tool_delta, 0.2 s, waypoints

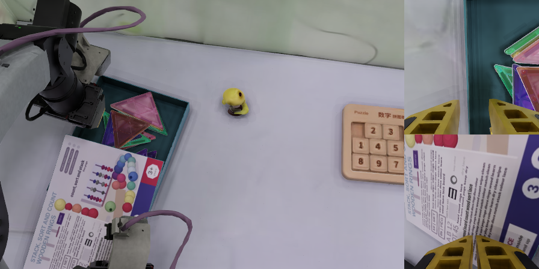R -147 783 77, -46 80 39, 88 48 3, 2. L -199 774 330, 4 100 7, 95 -1 -31, 25. Camera 817, 0 94 35, 100 0 0

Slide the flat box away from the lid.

R499502502501500500500 L503498508500502500499
